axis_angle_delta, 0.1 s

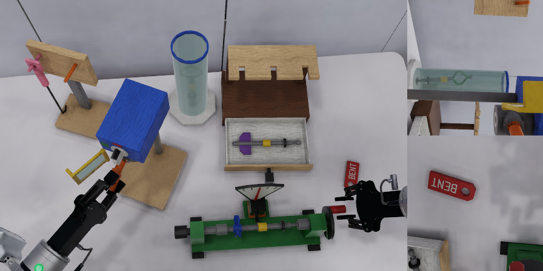R 308 -250 100, 20 50 -84, -98 3 -21, 27. L 362 165 203, 74 -67 3, 5 9 99, 32. Camera 133 33 914, 39 -4 -92, -9 -100 0

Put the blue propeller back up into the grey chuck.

right position: -1.5 1.2 3.0; rotation: -0.44 0.82 -0.36 0.3; gripper: 2.8
left position: 0.0 0.0 0.0; gripper: 2.1
